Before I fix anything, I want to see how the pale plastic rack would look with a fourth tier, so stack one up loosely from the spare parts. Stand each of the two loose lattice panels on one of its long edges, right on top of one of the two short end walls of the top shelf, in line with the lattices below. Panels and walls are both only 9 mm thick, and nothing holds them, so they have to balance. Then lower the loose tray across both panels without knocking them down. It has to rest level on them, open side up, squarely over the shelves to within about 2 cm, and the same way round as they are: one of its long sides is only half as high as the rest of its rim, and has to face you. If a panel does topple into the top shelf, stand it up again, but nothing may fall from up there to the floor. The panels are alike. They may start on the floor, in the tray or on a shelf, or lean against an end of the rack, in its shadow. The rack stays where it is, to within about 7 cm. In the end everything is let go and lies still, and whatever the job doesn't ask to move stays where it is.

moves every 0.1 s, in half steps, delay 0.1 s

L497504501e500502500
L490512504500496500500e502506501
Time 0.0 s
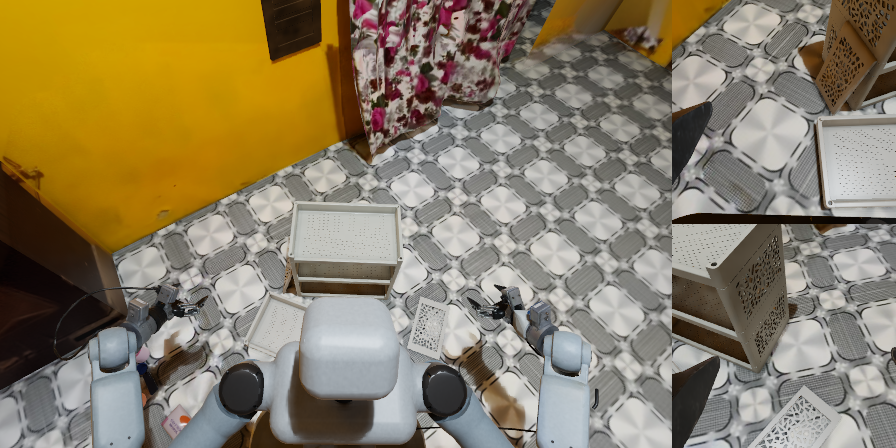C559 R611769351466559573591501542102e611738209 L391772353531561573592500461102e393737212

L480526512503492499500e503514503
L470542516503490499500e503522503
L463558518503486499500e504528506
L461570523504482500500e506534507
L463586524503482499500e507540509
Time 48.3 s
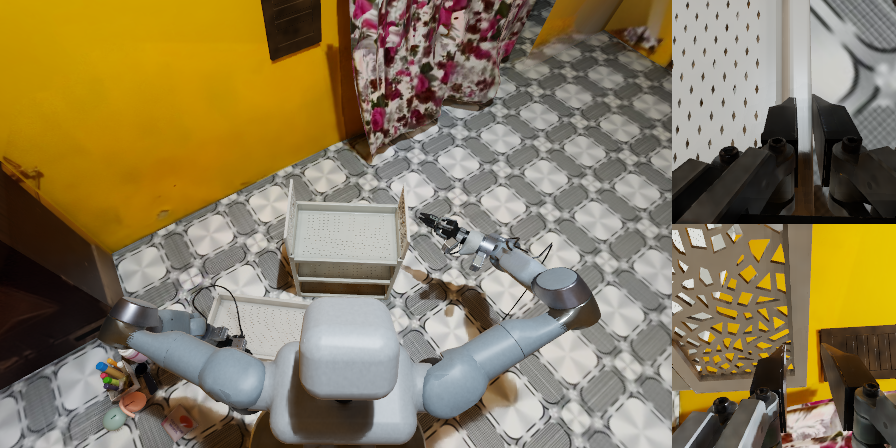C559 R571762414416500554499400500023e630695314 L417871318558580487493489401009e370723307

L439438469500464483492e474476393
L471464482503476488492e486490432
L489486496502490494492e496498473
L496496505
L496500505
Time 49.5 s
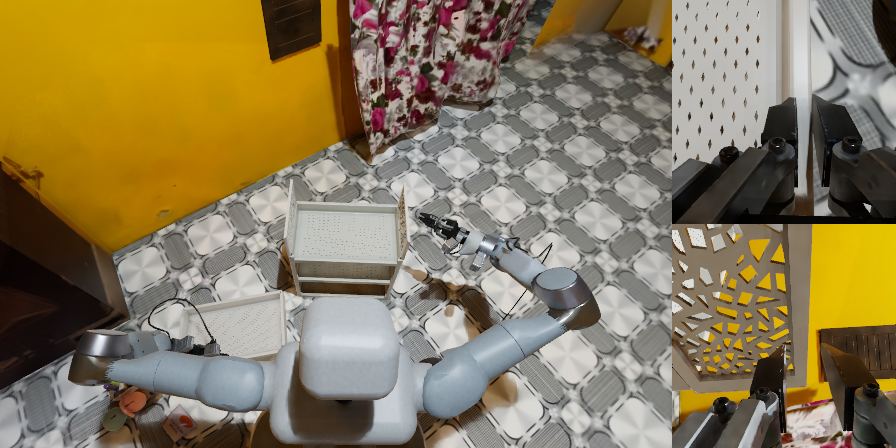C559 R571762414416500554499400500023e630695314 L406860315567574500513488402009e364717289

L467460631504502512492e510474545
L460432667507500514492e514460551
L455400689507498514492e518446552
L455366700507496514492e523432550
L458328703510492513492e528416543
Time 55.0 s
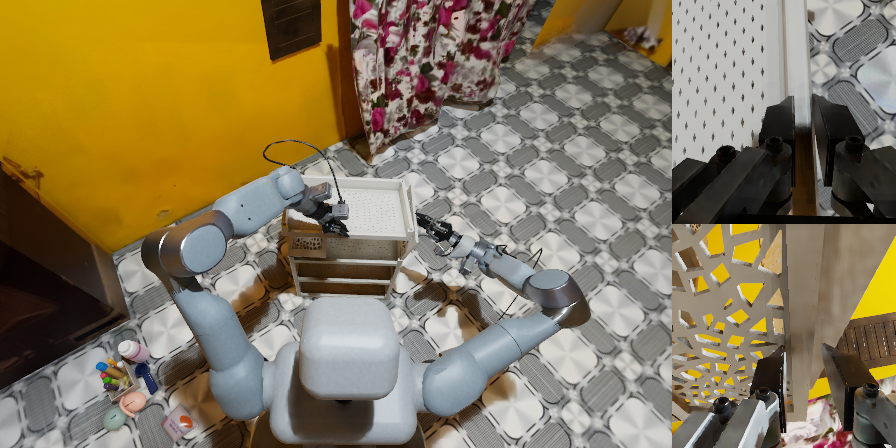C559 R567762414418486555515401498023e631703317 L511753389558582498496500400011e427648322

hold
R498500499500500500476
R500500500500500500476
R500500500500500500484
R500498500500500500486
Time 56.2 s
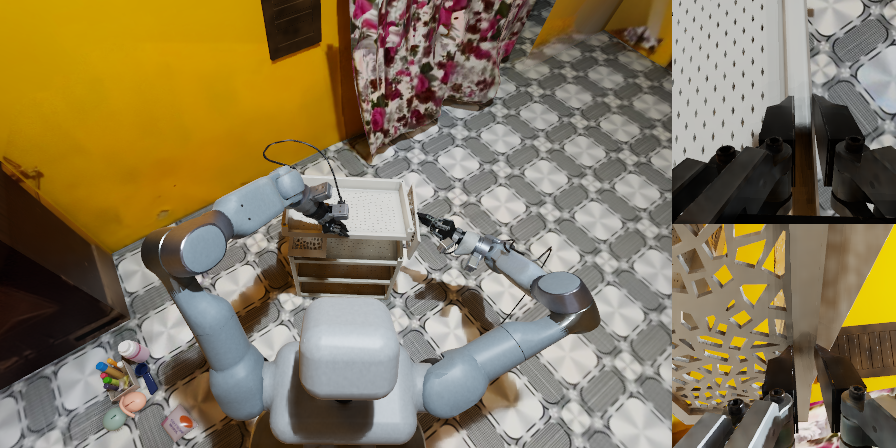C559 R568760414416497554503400499014e632697312 L511753389558582498496500400011e427648322

R504490501
hold
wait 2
L500512500504500500490
L500524500507502498490
L500522496
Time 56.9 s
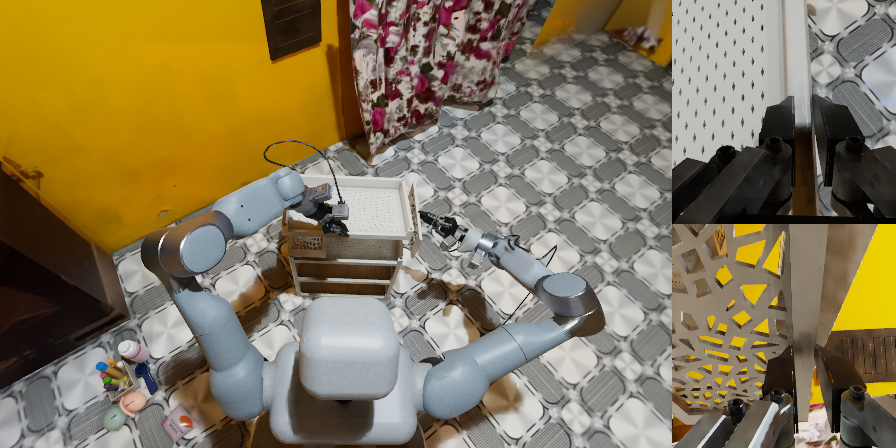C559 R569758414416500554499400499014e632695310 L511754390558581500496503400011e426648322

L498524499503500499490e481514510
L499528502505500498490e477516510
L501524496
L502524494504502500490
L502524501507502498490
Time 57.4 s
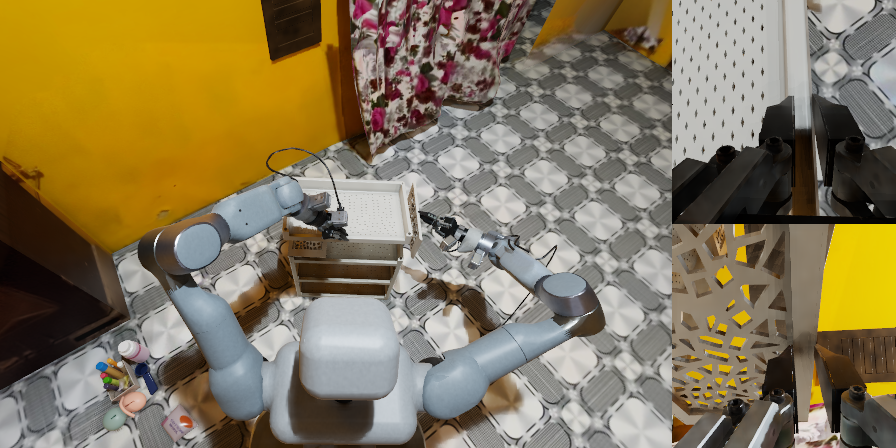C559 R569758414416500554499400499014e632695310 L511760390559580503495507400011e423651324

L501522498
L497526497503500499490
L498528499506502500490e486514509
L497524497e486514509
L503522497503500499490
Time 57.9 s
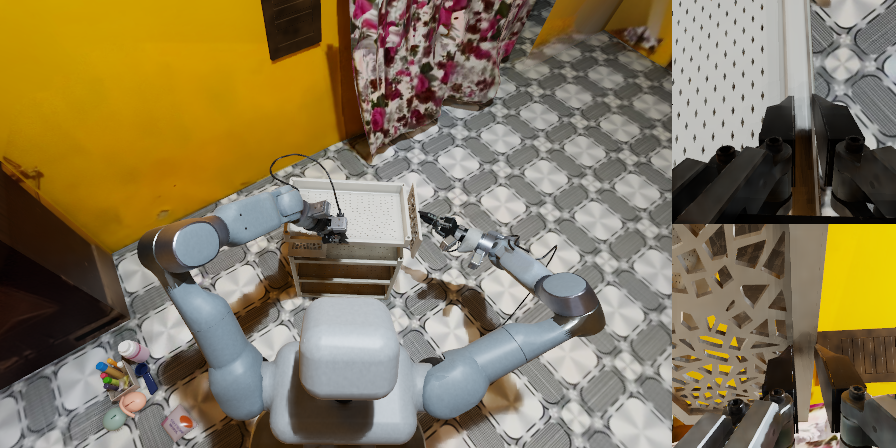C559 R569758414416500554499400499014e632695310 L511766390560580506494512401011e422653326

L504526501507500498490
L501524496
L498526495503502499490
L498528499
L496524499503500499490
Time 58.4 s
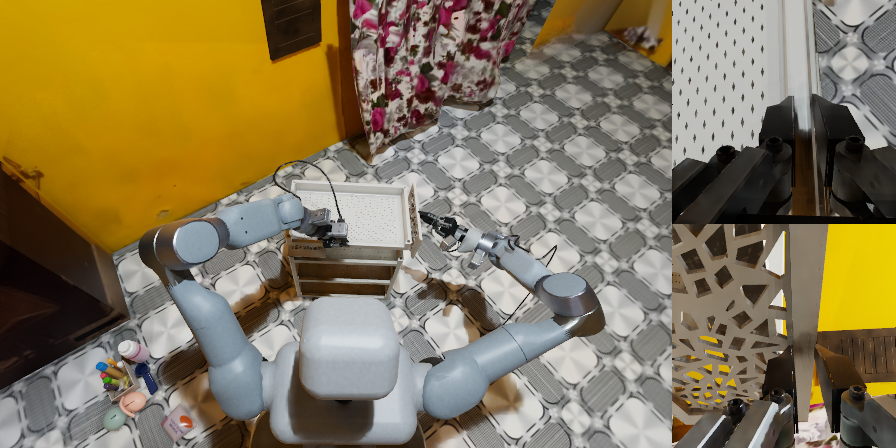C559 R569758414416500554499400499014e632695310 L512771390561579509493517402011e421655328

L496524499
L498528499
L498526499
L499526497
L498524499
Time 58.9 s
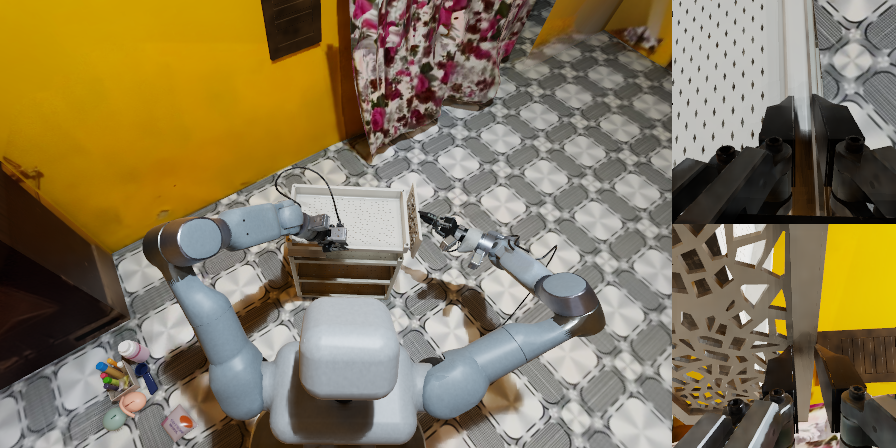C559 R569758414416500554499400499014e632695310 L512777390562578510493518402011e421658331

L498526499
L498524499
L498522499
L497520501
L497518501e494512509
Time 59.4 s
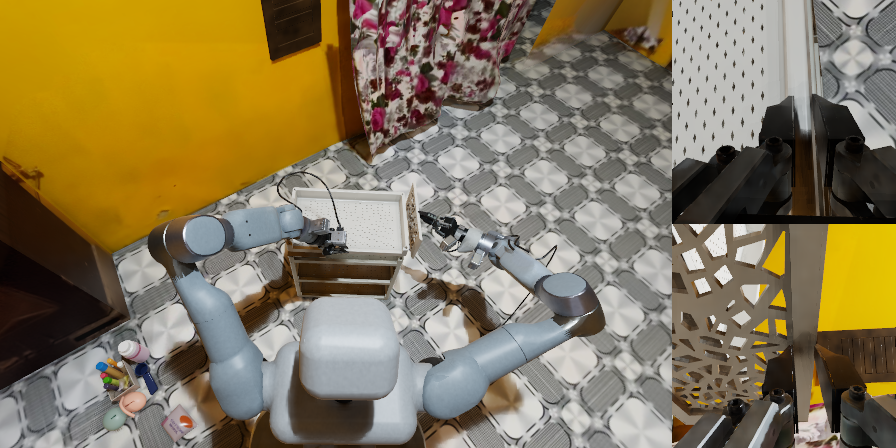C559 R569758414416500554499400499014e632695310 L512782390562578510493518402011e422660334

L497516501e493512508
L499512502
L501512503
L501512503
L501510503
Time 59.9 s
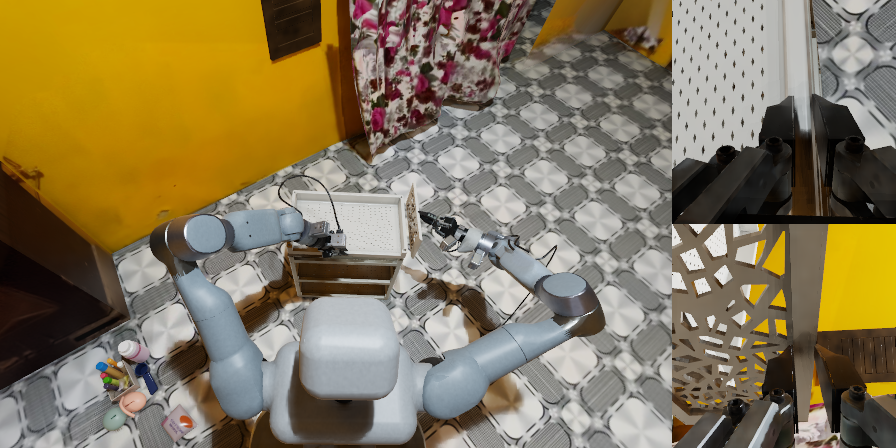C559 R569758414416500554499400499014e632695310 L512786390561578509493517402011e421662336

L499508504
L499506504
L499508504
L499510504
L499510504
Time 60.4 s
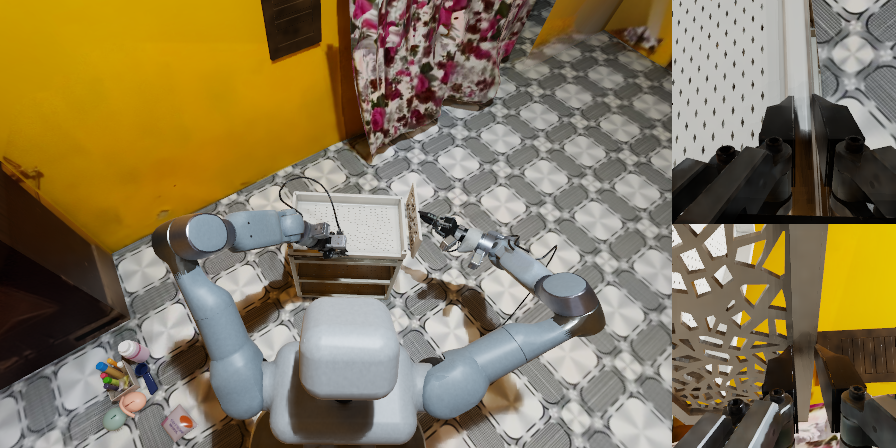C559 R569758414416500554499400499014e632695310 L512788390562578509493517402011e421663337

L497510503
L497508503
L497510503
L499510504
L499512504
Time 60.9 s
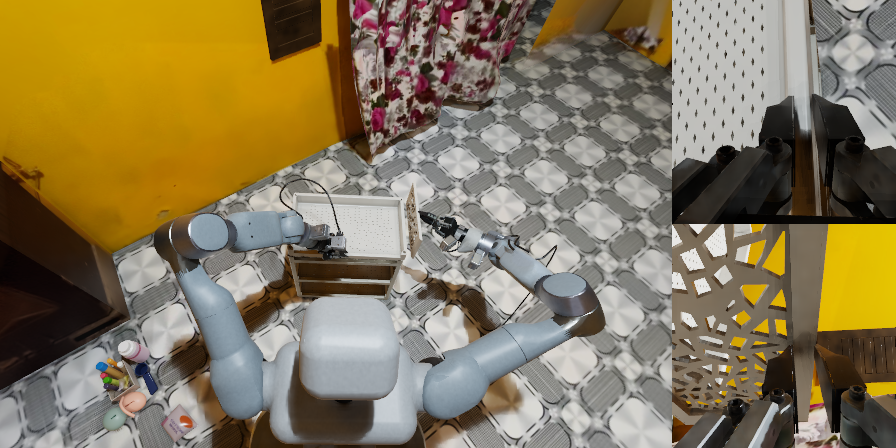C559 R569758414416500554499400499014e632695310 L512790390562578509493517402011e421664338

L497508503e492510503
L497506501e490508503
hold
hold
hold
